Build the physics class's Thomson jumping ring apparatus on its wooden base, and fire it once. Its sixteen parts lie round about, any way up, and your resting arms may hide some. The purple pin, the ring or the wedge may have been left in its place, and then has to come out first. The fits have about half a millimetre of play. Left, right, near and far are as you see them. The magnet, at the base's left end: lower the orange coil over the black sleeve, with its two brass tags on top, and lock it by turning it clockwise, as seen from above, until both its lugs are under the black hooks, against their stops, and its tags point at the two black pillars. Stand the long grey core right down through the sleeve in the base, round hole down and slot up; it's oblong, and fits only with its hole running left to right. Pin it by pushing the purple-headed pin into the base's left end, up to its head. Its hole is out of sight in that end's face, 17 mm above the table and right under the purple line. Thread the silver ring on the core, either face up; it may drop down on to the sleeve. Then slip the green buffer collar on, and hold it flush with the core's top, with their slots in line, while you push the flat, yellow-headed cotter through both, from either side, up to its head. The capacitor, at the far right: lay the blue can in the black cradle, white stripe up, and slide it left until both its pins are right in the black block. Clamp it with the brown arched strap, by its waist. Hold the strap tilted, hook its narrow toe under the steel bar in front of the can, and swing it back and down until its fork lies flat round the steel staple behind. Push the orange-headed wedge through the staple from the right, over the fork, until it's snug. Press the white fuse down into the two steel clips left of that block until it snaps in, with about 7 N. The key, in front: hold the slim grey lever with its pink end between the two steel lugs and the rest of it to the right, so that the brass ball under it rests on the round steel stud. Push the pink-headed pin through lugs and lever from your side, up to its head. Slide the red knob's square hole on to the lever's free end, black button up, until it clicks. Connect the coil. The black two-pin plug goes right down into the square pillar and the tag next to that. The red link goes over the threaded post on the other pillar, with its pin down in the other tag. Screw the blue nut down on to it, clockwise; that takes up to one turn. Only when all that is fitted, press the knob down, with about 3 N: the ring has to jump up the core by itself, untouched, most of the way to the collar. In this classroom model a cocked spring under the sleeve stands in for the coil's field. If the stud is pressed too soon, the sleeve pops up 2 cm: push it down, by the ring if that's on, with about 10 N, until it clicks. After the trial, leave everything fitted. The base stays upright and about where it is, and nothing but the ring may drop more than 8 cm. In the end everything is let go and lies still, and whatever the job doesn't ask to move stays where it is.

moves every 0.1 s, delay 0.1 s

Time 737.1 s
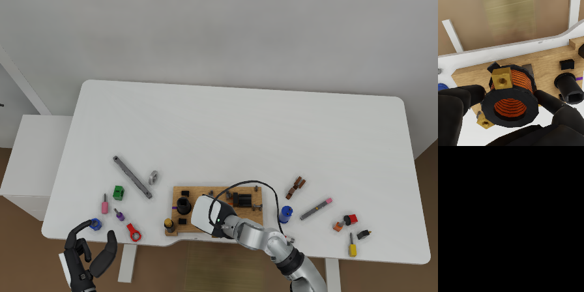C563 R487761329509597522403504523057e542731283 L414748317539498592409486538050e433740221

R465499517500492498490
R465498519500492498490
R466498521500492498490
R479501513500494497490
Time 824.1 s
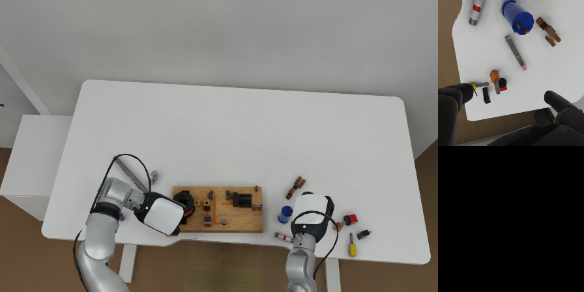C563 R558755328542586528491473596086e553737247 L456770330518597518581496441032e429706296

L500500500500500500490
hold
hold
hold
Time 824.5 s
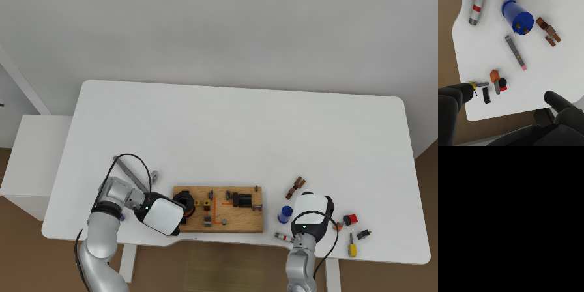C563 R558755328542586528491473596086e553737247 L456770330518597519580497440032e430706297

hold
hold
L500499500
L500499500500499500527
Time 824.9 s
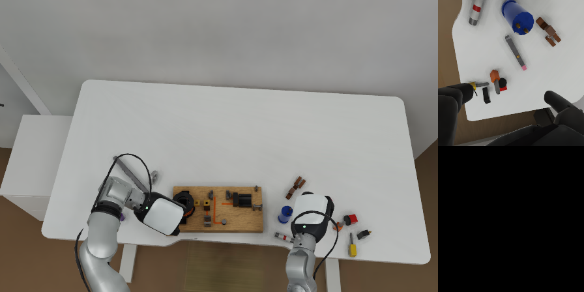C563 R558755328542586528491473596086e553737247 L456770330518597519580497441032e430706297

L500499500500499500527
L501499500500500500515
L502498501500500499506
L501498501
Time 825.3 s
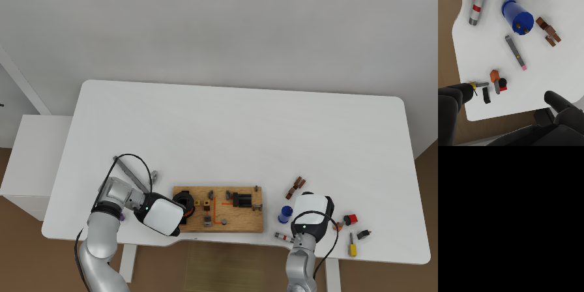C563 R558755328542586528491473596086e553737247 L456770330517597518581497441045e430706297

L501498502
hold
hold
hold
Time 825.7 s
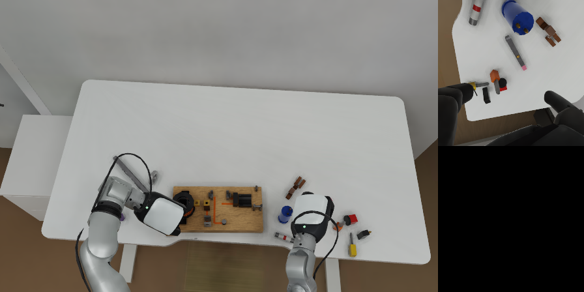C563 R558755328542586528491473596086e553737247 L456770330517597518581496441045e430706297

hold
hold
R499504501500502508466 L500492500
R497508502499503515466 L500485500
R497511504499503521489 L497478499501496499500
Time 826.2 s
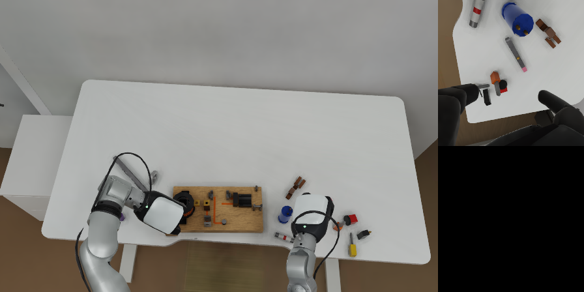C563 R558757329535589527494473596055e552737247 L456767331518597519581497441045e429704296

R497511504499503522500 L494476498501491499500
R497511504499504522500 L493478499501484497500
R496510504500504522500 L495482500502481496500e480484481
R496511505500504522500 L494486500502479496500e478488478
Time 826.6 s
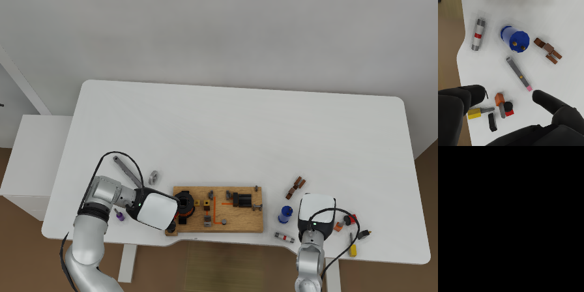C563 R556761330513596525505474596055e552738248 L451759332514596526590498456045e423699291

R496511504499503522500 L495490499502479496500
R496511504499503522500 L494493498501479496500
R495510505499503522500 L498489501503480495500
R495510505500503523500 L498490501503480495500
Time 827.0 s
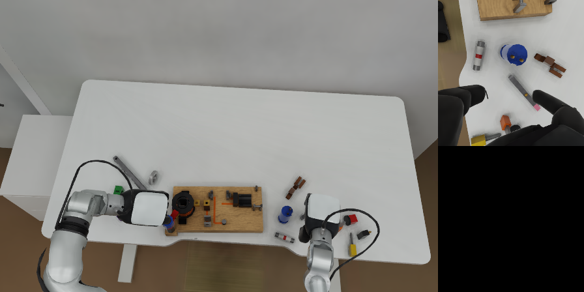C563 R556765331489596524517478596055e551738249 L446756332508594532599497483046e415696282

R495510505500503523500 L498490502504480495500
R495510504500503523500 L498490502504480495500
R495509505500503522500 L498491503504480495500
R494509505500503522500 L498492503504480495500
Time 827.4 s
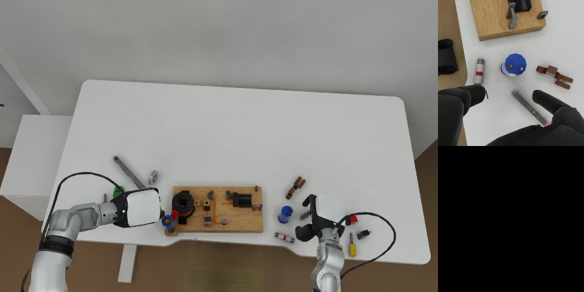C563 R555769332466591525527484595055e550739251 L441754332502593537599494510046e410697272

R494509505500503523500 L497492503505480495500
R494509505500503523500 L496492504505479496500
R494508505500503523500 L495493504504479496500
R492509505500502520500 L495495504504479496500
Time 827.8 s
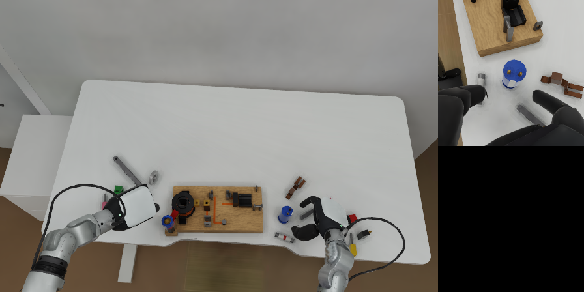C563 R554775333443578526536495593055e549740254 L437751333493590542592489538046e407698262

R491511505501502517500 L493496503504479496500
R491511505501501510500 L493497502504479496500
R491510505502500505500 L492497502504479497500
R493504504502499502500 L492499502503478497500
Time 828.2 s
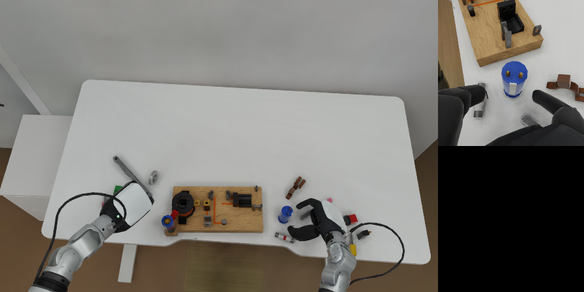C563 R553779334437572528539498592055e548741255 L434750334486589544580483558046e406698257

R493501503501498502500 L491500502503478497500
R494498503 L489500502504478497500
R495497503 L488500502504478498500
R495496502 L487501502504477498500
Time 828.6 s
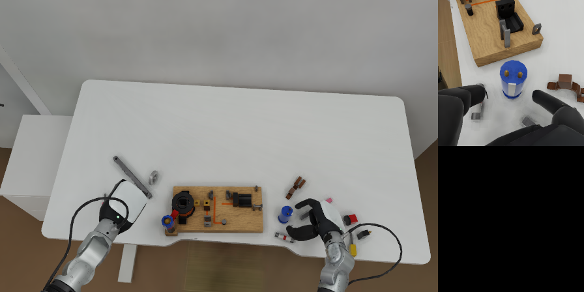C563 R552780334436572527538499592055e548741256 L430751335477588542557478579046e406699256

R495496502 L486501503504477498500
R495496502 L486502502504478498500
R496497501 L487501502505480499500
R498498501 L490500502504485500500
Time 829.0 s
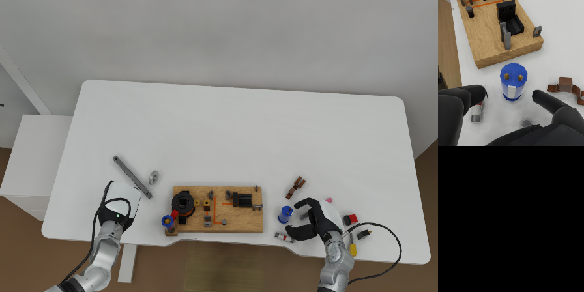C563 R551779335435571527537498593055e548741256 L426753335469588536534475591046e407700261

L492498503505489501500
L493497504505491501500
L495499503505491500500
L496499503505491500500e502512513
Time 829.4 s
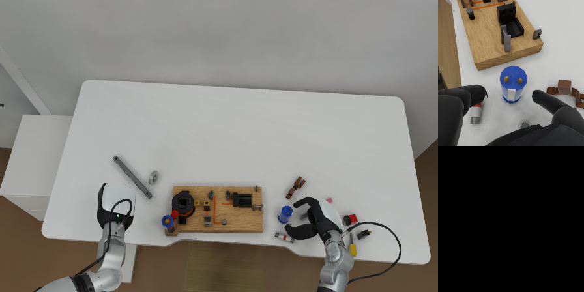C563 R551779335435571527537498593055e548741256 L423755335465588533523474594046e407702266

L497499503504493500500e501512510
L500491507506497500500
L502484511507500501500
L502489507505501501500
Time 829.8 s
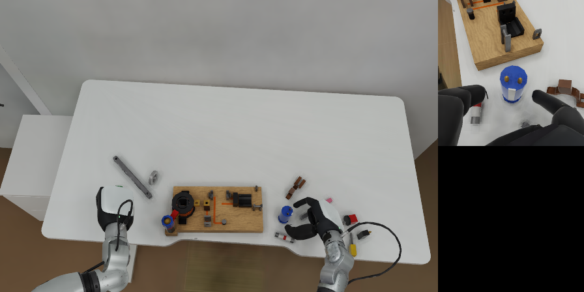C563 R551779335435571527537498593055e548741256 L422757334463588530516474595046e408704270

L503492505504502501500
L504491506505502501500
L504491506504502500500
L503493504503502500500
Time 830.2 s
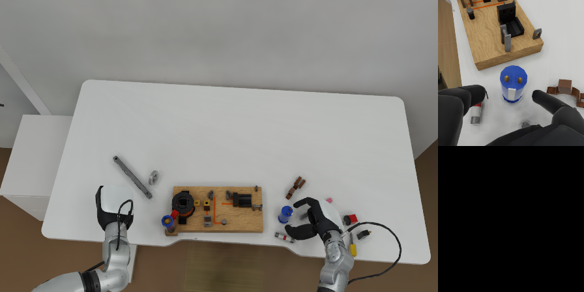C563 R551779335435571527537498593055e548741256 L422755335463587533516471594046e408704270

L502497501
L502500500
hold
hold
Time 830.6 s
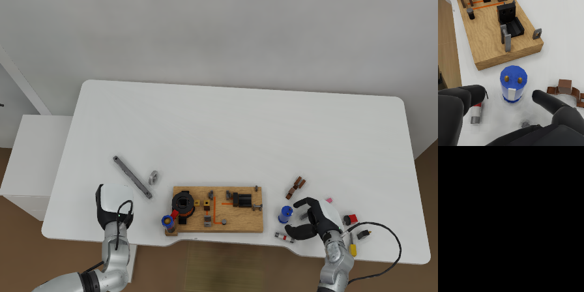C563 R551779335435571527537498593055e548741256 L422754336463586534517470594046e408704269

hold
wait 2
R495510502
R490519505
R492517504
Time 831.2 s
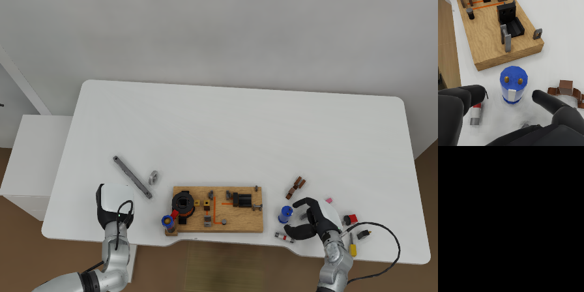C563 R549782336435570528537498593055e547741257 L422754336463586534518470594046e408704269

R493513502
R492511503
R492509503501500500492
R494507502501500500492
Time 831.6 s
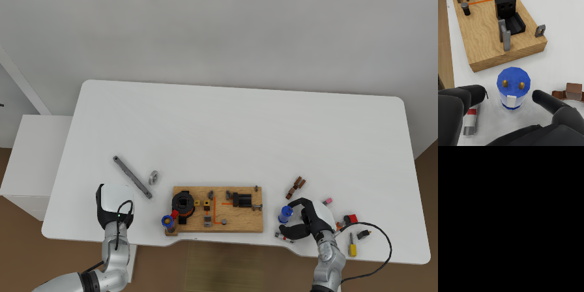C563 R547786337435570528537498593051e546742258 L422754336463586534517470594046e408704269

R497504501
R498503500
R498502500499500499460
R498501500500500499460
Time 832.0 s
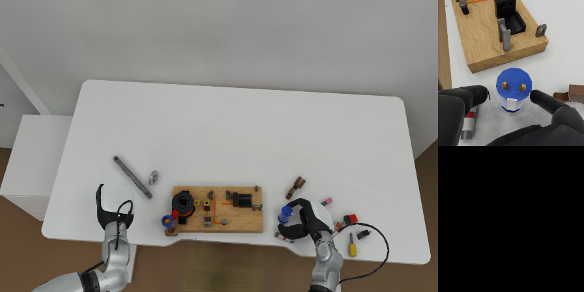C563 R546786337435570528538498593032e545742258 L422754336463586534517470594046e408704269

R498501500500500499473
R498501500500499500473
R499501500500500500473
hold
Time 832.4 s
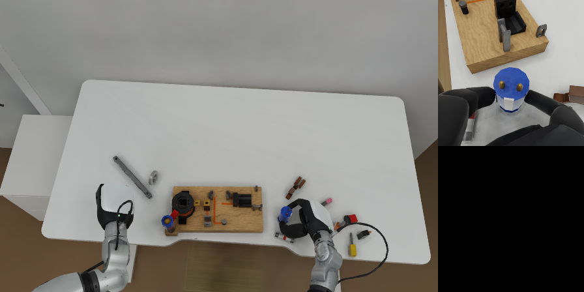C563 R546786337435570528537497593033e545742258 L422754336463586534517470594046e408704269

hold
R500498499
R500495499
R500490500
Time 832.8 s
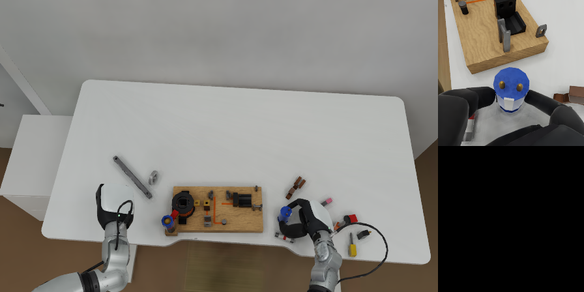C563 R546786337435571528537498593033e545742258 L422754336463586534517470594046e408704269

R500485501
R501482501
R503481501
R503486501
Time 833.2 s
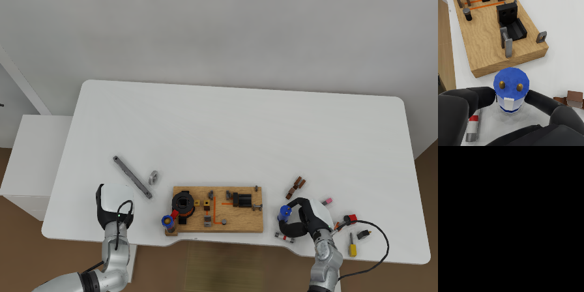C563 R545782337435571527537498593033e545742257 L422754336463586534517470594046e408704269

R503492501
R502496501
R502497501
R502497501
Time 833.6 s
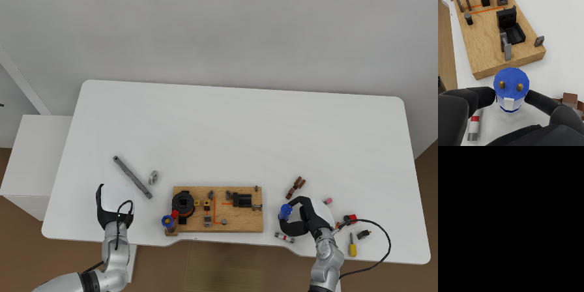C563 R546780337435571528537498593033e546742257 L422754336463586534517470594046e408704269

R502497501
R502497501
R501498500
hold
hold
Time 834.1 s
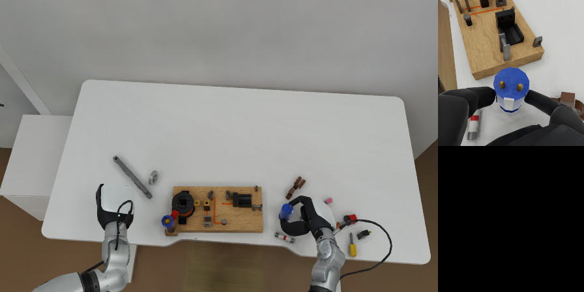C563 R546780337435570528537498593033e546742257 L422754336463586534517470594046e408704269

hold
hold
R503494498498498492490
R506487496496496484490
R508487494494495478490
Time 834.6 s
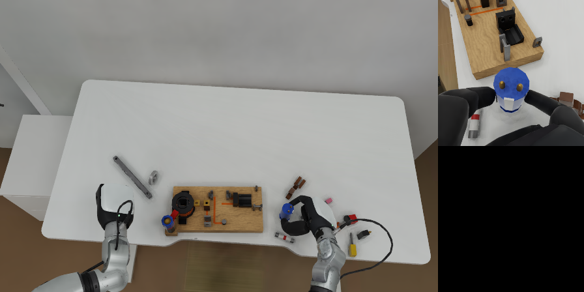C563 R547777337440576526536496593033e547741256 L422754336463586534517470594046e408704269

R508491493493495478490
R509496492493495478490
R511497493493495477490
R511498494494495477490
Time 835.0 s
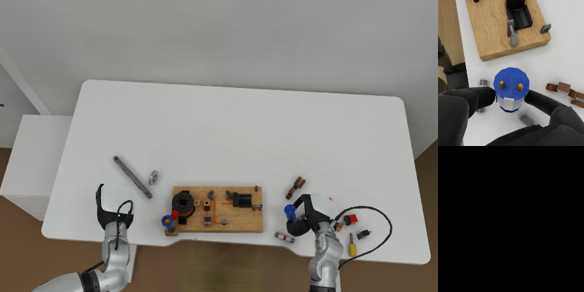C563 R550774334459590515528497596033e550739257 L422754336463586534517470594046e408704269

R512498495495496477490
R512499495495496477490
R513498496495496476490
R514499495495496476490
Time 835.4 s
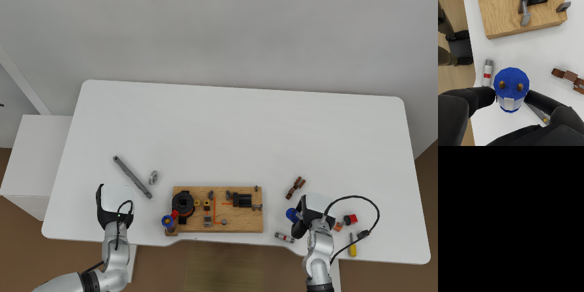C563 R552773332483598505520498598033e553736258 L422754336463586534517470594046e408704269

R515500495495496476490
R516500495495497475490
R517500496496497475490
R517500496496497475490
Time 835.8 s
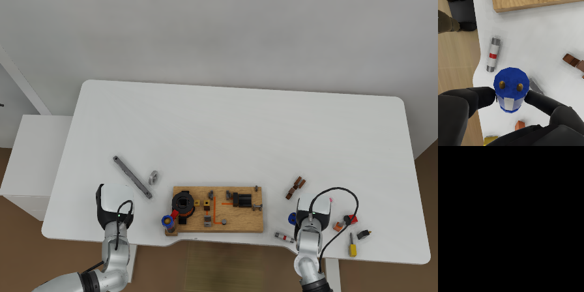C563 R555774329509600497512502599033e554735260 L422754336463586534517470594046e408704269

R517500496496496475490
R517501497496496475490
R518502497496496475490
R518503497496496475490
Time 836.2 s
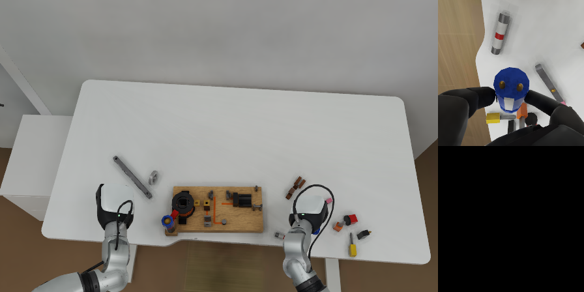C563 R559776327535593491507507600033e554735261 L422754336463586534517470594046e408704269

R517504497497496475490
R516506497497496475490
R516508497496496474490
R514509499498497479490
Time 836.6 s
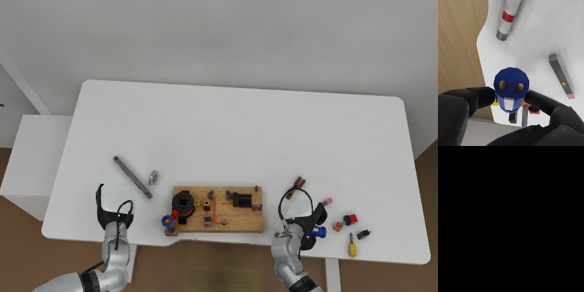C563 R562781324560579487503514599033e552736263 L422754336463586534517470594046e408704269

R511509501499497485490e497501507
R509507502501498489490e499498508
R507506502501498492490
R505505501501499494490
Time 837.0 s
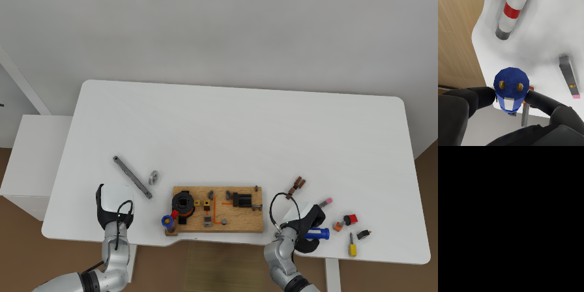C563 R564784323568572487502516599033e551737264 L422754336463586534517470594046e408704269

R503503502501500496490
R503502504502500497490
R504502505503499497490e500497508
R504502505503499497490e501496509
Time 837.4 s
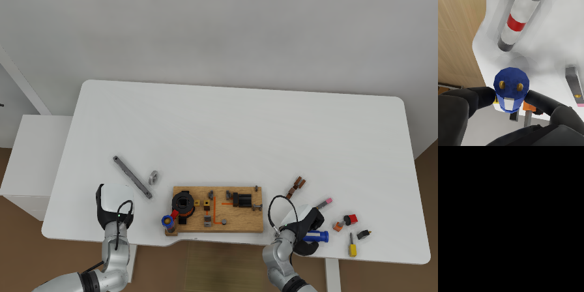C563 R564787323568572487502516599033e550737265 L422754336463586534517470594046e408704269

R503502503502499497490
R503500502501500497490
R503497504502500497490
R503496504502500497490
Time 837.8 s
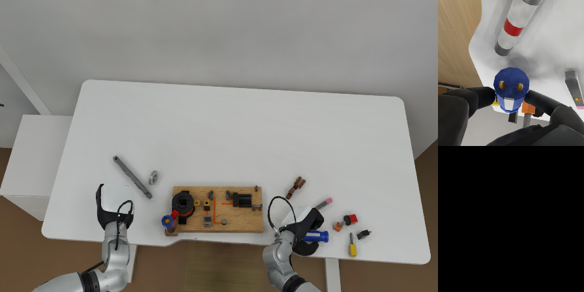C563 R564788323568572487502516599033e550737266 L422754336463586534517470594047e408704269

R503496503502500497490
R503495504502499497490
R503495504502499497490
R502497503
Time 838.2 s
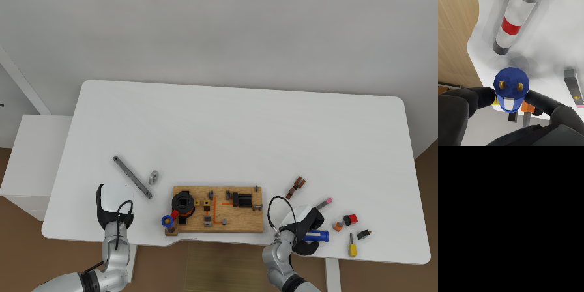C563 R565787323570570487503515599033e550737266 L422754336463586534517470594047e408704269

R501498502
hold
hold
hold
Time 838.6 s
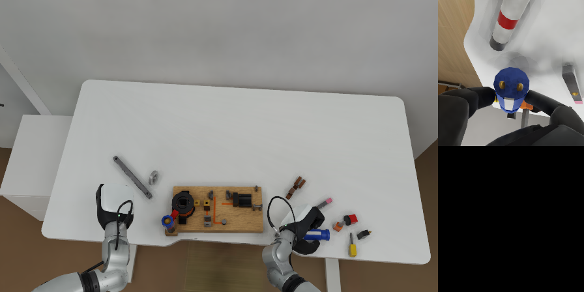C563 R565787324570570488502515599033e550737266 L422754336463586534517470594047e408704269

hold
R500503501
R500506502502500501490
R500508501
R501508499
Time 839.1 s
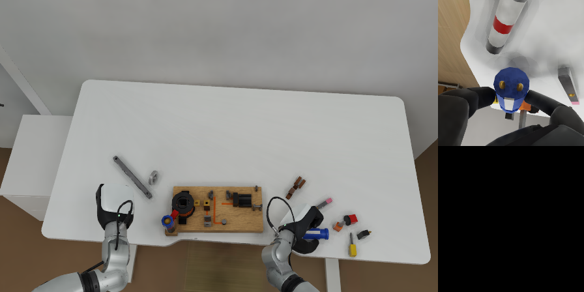C563 R564788325570570491501512599033e549737267 L422754336463586534517470594047e408704269

R502508497
R503506496e500498505
R502504496e501497504
R501504496
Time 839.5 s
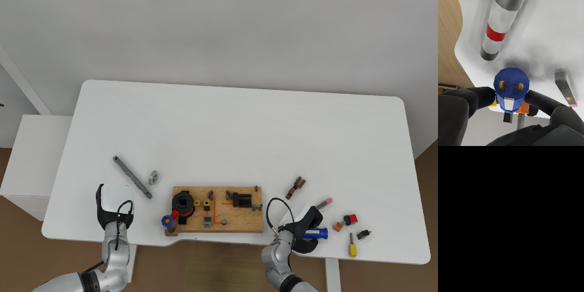C563 R565789325570570491501512599033e548738267 L422754336463586534517470594047e408704269

R500504496
R501503497
R501502497
R501501498
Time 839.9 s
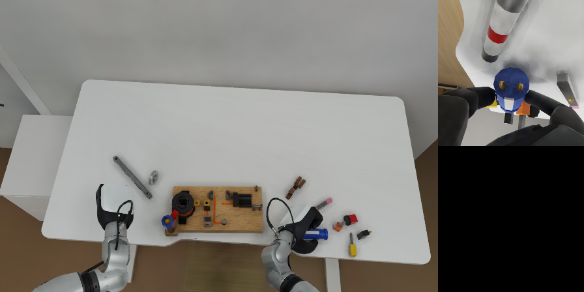C563 R565790325570571490502512599033e549737268 L422754336463586534517470594047e408704269

hold
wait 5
R500500500500500500521
R499500501500499500521
R499500501500499500516
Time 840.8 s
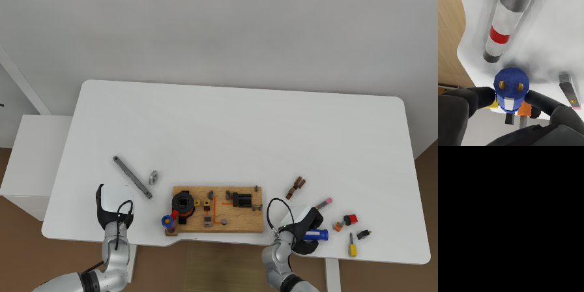C563 R565790325570571489502513599039e549737267 L422754336463586534517470594047e408704269

R499500501500499500505
hold
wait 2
R497494500
R495487500
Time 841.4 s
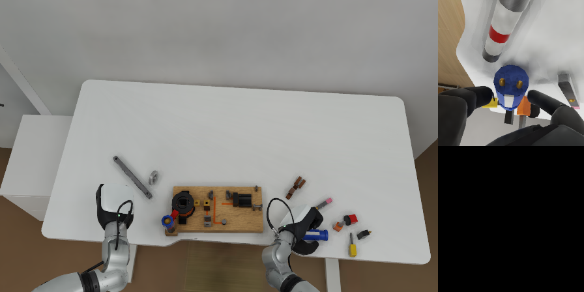C563 R565790325570571490502513599041e549737268 L422754336463586534517470594047e408704269

R491475501
R487467504502500501500
R489474504502500509510
R494486503502500516510e518480497
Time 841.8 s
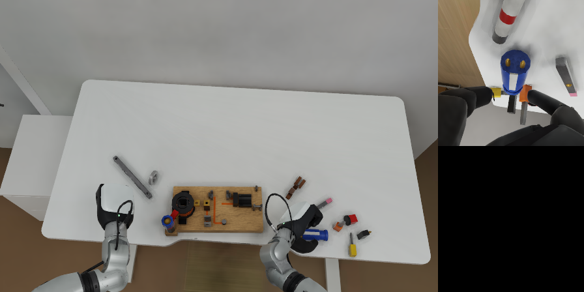C563 R562781325568572490501513599045e553733268 L422754336463586534517470594047e408704269

R498493502502500522506e520479491
R497496501503501524500
R495495503503501525500
R495493505504500525500
